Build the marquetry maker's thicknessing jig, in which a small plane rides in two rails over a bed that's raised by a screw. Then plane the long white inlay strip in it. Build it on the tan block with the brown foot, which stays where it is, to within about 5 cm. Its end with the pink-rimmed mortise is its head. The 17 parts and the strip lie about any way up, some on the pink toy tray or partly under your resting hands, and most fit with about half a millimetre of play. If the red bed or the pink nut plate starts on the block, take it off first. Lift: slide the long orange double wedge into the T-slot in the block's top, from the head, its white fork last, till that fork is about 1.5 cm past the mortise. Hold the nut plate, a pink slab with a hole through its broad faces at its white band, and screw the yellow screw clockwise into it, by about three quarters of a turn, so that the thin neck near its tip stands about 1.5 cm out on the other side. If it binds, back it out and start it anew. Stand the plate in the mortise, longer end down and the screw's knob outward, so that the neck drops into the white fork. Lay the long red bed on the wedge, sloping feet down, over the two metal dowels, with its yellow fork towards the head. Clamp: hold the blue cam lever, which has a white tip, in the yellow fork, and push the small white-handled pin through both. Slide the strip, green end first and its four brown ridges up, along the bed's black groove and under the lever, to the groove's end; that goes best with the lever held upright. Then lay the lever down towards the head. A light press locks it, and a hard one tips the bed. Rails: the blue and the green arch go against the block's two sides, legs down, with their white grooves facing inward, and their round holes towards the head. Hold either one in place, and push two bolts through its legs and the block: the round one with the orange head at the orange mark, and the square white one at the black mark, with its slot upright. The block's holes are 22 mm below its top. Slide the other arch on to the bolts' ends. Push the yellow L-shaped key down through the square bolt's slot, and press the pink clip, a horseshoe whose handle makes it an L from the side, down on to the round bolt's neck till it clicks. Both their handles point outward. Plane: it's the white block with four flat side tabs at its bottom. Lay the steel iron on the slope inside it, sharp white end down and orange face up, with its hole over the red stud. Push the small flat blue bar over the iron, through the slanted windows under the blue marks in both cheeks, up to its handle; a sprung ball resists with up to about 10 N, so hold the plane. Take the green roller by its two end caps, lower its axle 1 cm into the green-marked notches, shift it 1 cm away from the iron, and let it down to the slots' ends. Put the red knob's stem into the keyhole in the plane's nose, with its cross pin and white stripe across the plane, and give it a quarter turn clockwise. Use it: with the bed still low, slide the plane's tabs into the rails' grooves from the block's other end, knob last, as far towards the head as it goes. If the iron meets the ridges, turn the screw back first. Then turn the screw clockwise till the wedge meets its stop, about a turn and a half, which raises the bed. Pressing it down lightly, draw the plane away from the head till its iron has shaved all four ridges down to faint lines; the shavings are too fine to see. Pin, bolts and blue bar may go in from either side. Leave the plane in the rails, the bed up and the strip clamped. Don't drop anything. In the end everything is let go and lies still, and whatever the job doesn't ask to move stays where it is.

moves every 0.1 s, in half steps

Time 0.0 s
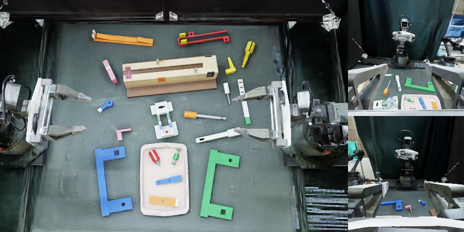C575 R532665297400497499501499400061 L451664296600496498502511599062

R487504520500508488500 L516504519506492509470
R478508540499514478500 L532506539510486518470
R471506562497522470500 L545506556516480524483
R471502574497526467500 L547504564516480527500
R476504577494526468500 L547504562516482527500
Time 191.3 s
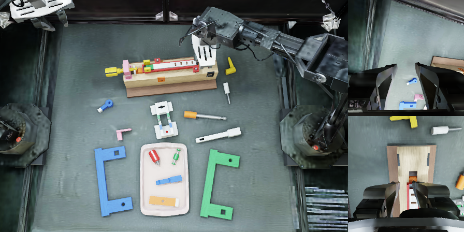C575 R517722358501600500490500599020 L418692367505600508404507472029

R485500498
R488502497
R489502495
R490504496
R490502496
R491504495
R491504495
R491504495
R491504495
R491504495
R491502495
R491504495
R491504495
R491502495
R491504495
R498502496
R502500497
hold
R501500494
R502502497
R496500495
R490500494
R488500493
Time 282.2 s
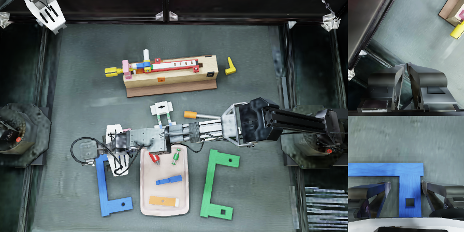C575 R445745282451587491518500402053 L416692367504600509439496579001

R488490542498510503500
R488490542498510503500
R486490541498510503500
R500500500500500500500
hold
R498498508
R496498514
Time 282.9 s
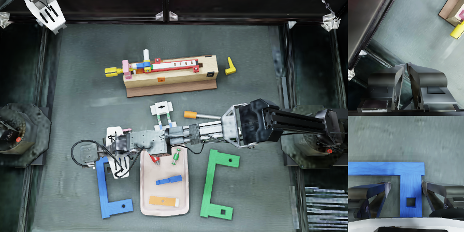C575 R446745280452587490519500402053 L416692367504600509439496579001

R495496520
R495498520
R495498520
R495498520
R495498520
R495498520
R495498520
R495498520
R495498520
R495498520
R495498520
R496498518
R497498517
R497498517
R497498517
R497498517
R497498517
R496498514
R496498514
R498498508
R498498503
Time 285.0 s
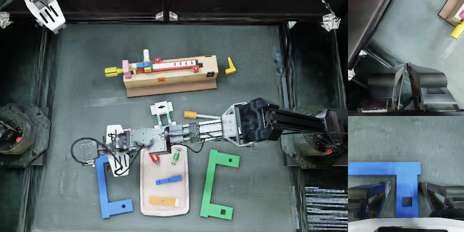C575 R445745281451587491518500402053 L416692367504600509439496579001

hold
R500500500
hold
hold
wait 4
R503500499500500500460
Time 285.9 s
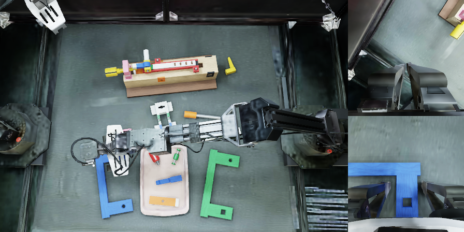C575 R445745281451587491518500402046 L416692367504600509439496579001

R503502499501500498460
R502500501501500498460
R502500501501498498465
R502500501501498498465
R502500501501498498465
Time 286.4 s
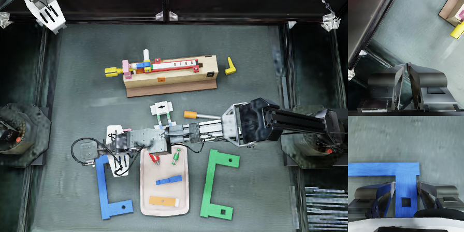C575 R445745281451587491517499402036 L416692367504600509439496579001

R502476501 L521500489498488492525
R502454501 L540500480498476485525
R496432483502494504490 L558500470496468479514
R486410466504490509490 L565502463495468478500
R481414467504490512490 L546502472495480485500
